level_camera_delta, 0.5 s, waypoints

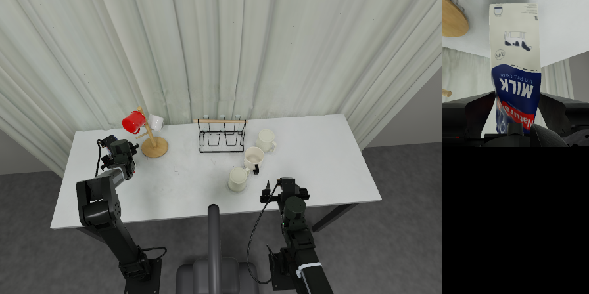R 229 869 381, -4 34 94, -100 0 -4, 83. L -447 946 558, -53 57 63, -77 0 -64, 60. Camera 1111, 1 85 53, 100 -1 0

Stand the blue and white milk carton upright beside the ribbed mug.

R500500500500500500501 L678493471500554500460
